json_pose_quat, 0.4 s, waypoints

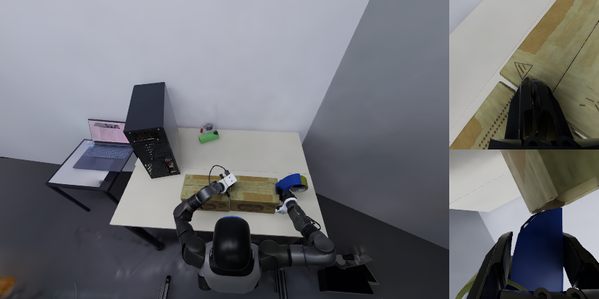R 338 -260 180, 92 13 -37, 5 90 43, 45. L 372 2 166, 59 -56 -59, -79 -56 -25, 4. Camera -127 14 1055, 64 4 -77, 5 -100 -1
{"right": {"position": [0.338, -0.260, 0.180], "rotation": [0.532, 0.141, 0.817, 0.174], "gripper": 0.045}, "left": {"position": [0.372, 0.002, 0.166], "rotation": [0.100, 0.765, -0.457, 0.444], "gripper": 0.004}}

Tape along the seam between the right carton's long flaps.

{"right": {"position": [0.336, -0.277, 0.178], "rotation": [0.530, 0.143, 0.820, 0.161], "gripper": 0.020}, "left": {"position": [0.362, 0.005, 0.144], "rotation": [0.101, 0.782, -0.465, 0.401]}}
